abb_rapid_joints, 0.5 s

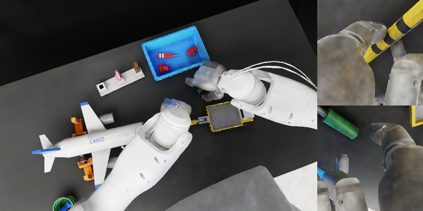R joints 57 -48 10 88 -129 15 -2, 447 -156 34, 0 0 -100, -93 -37 0, 40, tips -46 -74 197, -42 -124 197, -19 -80 96, 0 -82 92, 20 -87 81. L joints 48 -15 20 84 -120 48 -28, 357 -59 34, -30 6 -95, 91 -28 -30, 11, tips -39 91 191, -38 110 193, -17 78 100, 1 80 93, 21 83 84. Camera 256 60 998, 19 -7 -98, -35 -94 0
T_ROB_R: MoveAbsJ [57.4,-48.1,10.4,87.6,-129.3,14.8,-1.9], vmax, fine, tool0;
T_ROB_R: g_MoveTo 40.4;
T_ROB_R: Set_thumb [-45.8,-74.2,197.5];
T_ROB_R: Set_index [-41.9,-124.0,197.2];
T_ROB_R: Set_middle [-19.2,-79.8,96.3];
T_ROB_R: Set_ring [0.2,-82.1,92.4];
T_ROB_R: Set_little [20.0,-87.4,80.9];
T_ROB_L: MoveAbsJ [48.4,-15.2,20.0,83.8,-120.0,47.7,-28.0], vmax, fine, tool0;
T_ROB_L: g_MoveTo 11.4;
T_ROB_L: Set_thumb [-38.6,90.5,191.0];
T_ROB_L: Set_index [-38.2,109.9,193.5];
T_ROB_L: Set_middle [-16.8,78.5,100.1];
T_ROB_L: Set_ring [1.1,79.7,92.8];
T_ROB_L: Set_little [20.9,82.5,84.4];

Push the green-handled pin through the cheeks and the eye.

T_ROB_R: MoveAbsJ [58.6,-47.5,7.6,85.5,-128.4,12.1,-1.4], vmax, fine, tool0;
T_ROB_R: g_MoveTo 28.8;
T_ROB_R: Set_thumb [-43.1,-79.8,195.7];
T_ROB_R: Set_index [-39.3,-117.1,195.5];
T_ROB_R: Set_little [20.0,-87.5,80.8];
T_ROB_L: g_MoveTo 4.8;
T_ROB_L: Set_thumb [-38.9,90.0,191.3];
T_ROB_L: Set_index [-38.4,110.5,193.8];
T_ROB_L: Set_middle [-16.7,78.4,100.2];
